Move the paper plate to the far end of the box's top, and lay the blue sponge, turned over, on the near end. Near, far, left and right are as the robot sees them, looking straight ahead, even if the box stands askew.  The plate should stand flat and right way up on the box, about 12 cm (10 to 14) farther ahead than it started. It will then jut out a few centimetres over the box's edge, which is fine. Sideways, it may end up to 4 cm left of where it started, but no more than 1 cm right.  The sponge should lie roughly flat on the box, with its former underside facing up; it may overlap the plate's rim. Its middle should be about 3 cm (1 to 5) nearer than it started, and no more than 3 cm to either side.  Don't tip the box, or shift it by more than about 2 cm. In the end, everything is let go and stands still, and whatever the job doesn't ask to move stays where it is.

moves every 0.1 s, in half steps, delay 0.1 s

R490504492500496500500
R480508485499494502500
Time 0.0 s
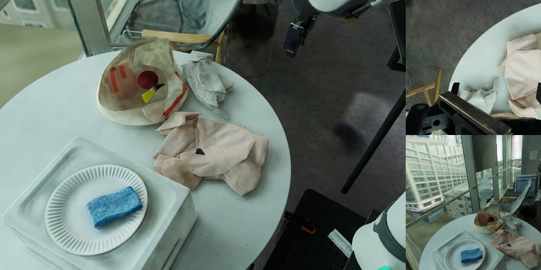C552 R554628415506598519447519417087e608521306

R452518467497486503500
R427526452496478507500
R393536428494468511500
R371546414494462513500
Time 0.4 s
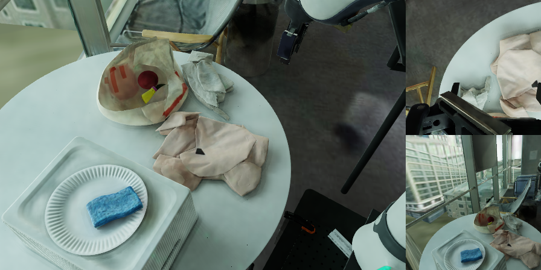C552 R548631410505598517452517414087e608521307

R354554400493456515500
R347558396493454515500
R346562395491452514500
R346562395491452514500
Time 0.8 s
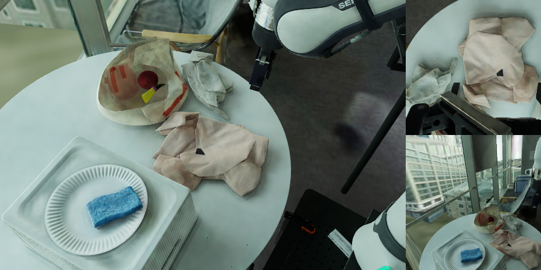C552 R527638395495599514470512405087e606521310

R344562399491452514500
R344564399492452512500
R344564401492452512500
R339562403492452512500
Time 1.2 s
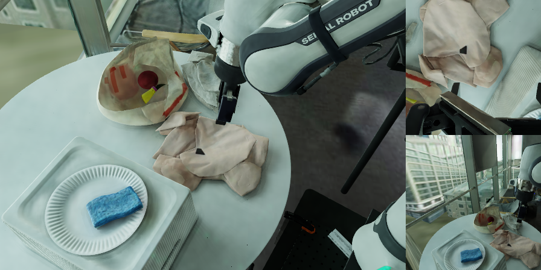C552 R505647377486599507493506400087e597520316

R333562406494452513500
R330564409494452513500
R334564410494452513500
R335566413494452513500
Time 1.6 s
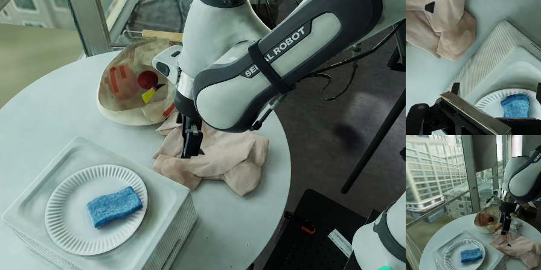C552 R483655360479598498517501402087e582522320

R352558427494458511500
R365552437497464509500
R394540458497474508500
R417528472499480508500
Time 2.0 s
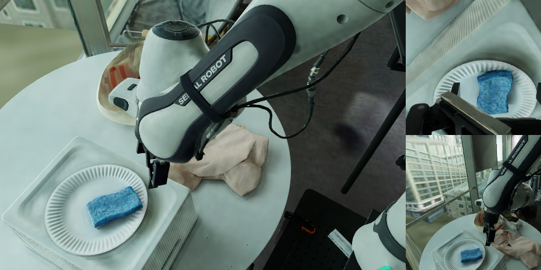C552 R465663347476597489537499407087e565527322

R445516488500488506500
R465506499500494506500
R476500502501496504500
R482496502
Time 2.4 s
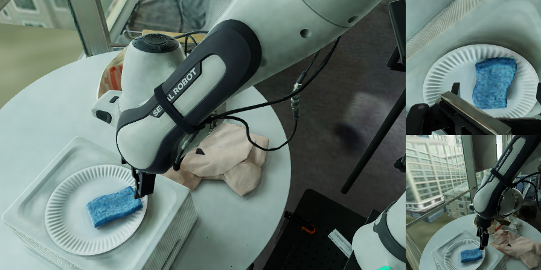C552 R458666344476596487543499410087e559530323

R484496503
R484498503
R487498502
R491500501
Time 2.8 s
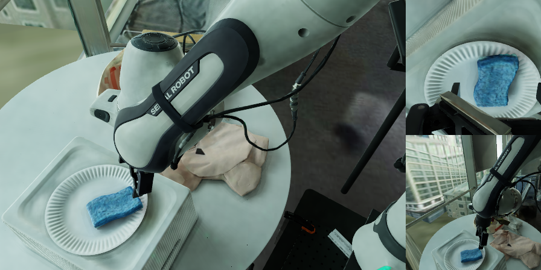C552 R457665344475596487543499410087e559530323

R496502501
hold
hold
hold
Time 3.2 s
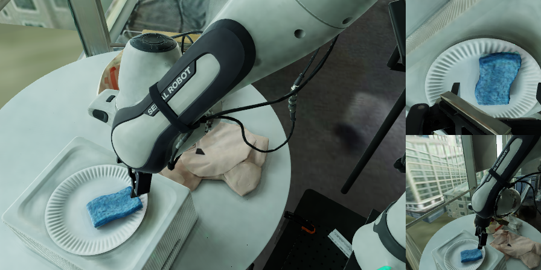C552 R456666344475596487544500410087e558530323

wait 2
R497508497499502502500
R494516492499504502500
R491538482500508500500
R487556475500510500500
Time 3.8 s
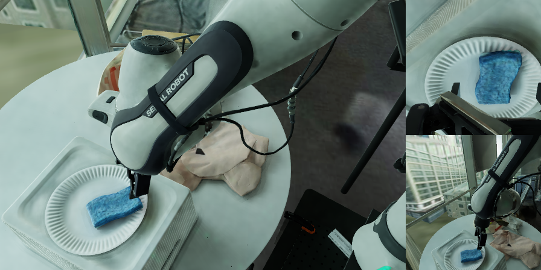C552 R455667343473596487543500410087e557531323

R487566475499512497500
R487570475499512497500
R489560484501510498500
R488550492500506500500
